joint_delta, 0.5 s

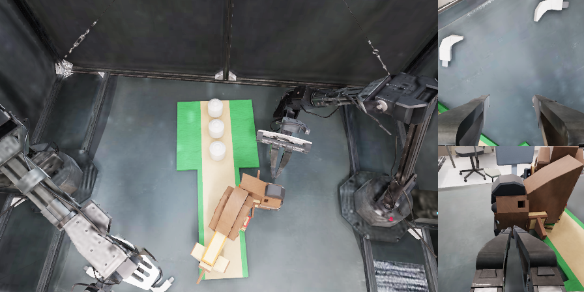R joints -41 23 27 56 97 -146, 38 -159 105, -95 18 -25, 19 98 0, 0. L joints -36 10 8 3 83 79, -199 182 128, 15 14 -98, 43 88 19, 47. Camera -260 -17 867, 44 2 -90, 8 -100 1

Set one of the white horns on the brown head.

R500500500498502501500 L508589410494427578499
